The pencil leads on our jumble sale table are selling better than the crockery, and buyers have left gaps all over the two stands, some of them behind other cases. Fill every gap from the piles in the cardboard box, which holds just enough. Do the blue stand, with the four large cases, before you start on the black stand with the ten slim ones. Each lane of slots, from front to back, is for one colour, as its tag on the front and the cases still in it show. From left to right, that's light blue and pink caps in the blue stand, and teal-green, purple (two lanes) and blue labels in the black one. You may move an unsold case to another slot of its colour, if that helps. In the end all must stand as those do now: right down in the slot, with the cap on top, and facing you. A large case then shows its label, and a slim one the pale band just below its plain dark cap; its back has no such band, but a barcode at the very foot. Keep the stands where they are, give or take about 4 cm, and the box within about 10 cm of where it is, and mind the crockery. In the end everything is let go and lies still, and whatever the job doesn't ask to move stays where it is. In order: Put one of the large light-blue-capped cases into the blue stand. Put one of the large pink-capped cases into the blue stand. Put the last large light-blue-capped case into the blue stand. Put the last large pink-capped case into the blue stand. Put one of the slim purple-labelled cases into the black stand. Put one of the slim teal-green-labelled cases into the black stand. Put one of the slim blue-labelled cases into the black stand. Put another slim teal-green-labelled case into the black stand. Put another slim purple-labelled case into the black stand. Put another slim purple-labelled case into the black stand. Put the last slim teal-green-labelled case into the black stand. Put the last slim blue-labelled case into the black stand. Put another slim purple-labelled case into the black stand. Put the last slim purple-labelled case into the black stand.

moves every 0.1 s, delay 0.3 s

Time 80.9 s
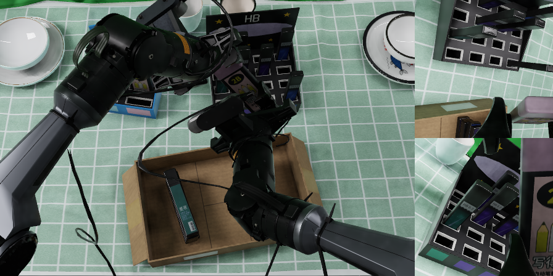C566 R516667345505540592579442521045 L508657348541582540581447525062

L502496502
L502497502
L502497502
L502497502501500499460
L501498501501500499460
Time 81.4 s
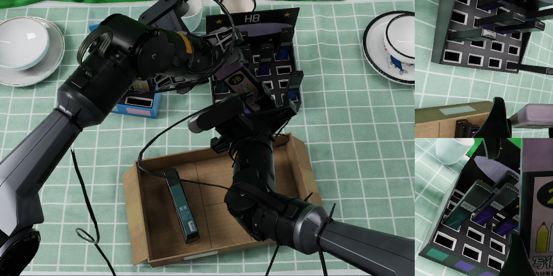C566 R516667345505540592579442521045 L508658349542582540581446525062

L501499500500500499460
L500500500500500500460
L500500500500500500460
L500500500500500500460
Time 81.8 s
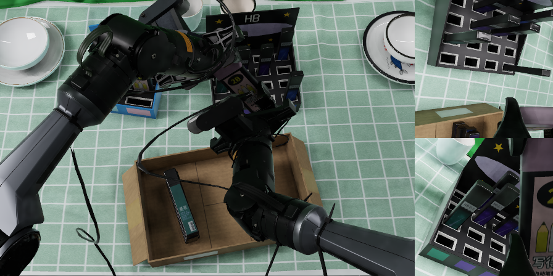C566 R516667345505540592579442521045 L509657350542581541580445525045

hold
hold
R500500500500500500518
R500500500500500500518
R500500500500500500515
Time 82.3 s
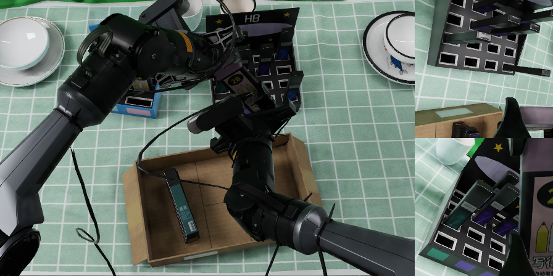C566 R516667345505540592579442521045 L509657350542581541580445525045

hold
hold
hold
hold
